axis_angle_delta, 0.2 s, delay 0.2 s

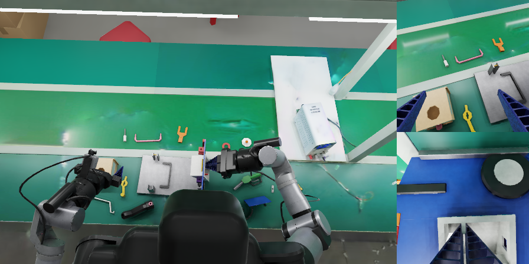R 373 -46 127, 4 80 -60, -100 4 -1, 5. L 339 317 229, 78 -22 -59, -27 -96 0, 103. Camera 30 -11 1227, 41 0 -91, 3 -100 1

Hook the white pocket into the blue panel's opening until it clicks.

right position: 0.1 0.8 0.0; rotation: 1.00 0.04 -0.08 7.7; gripper: 0.0
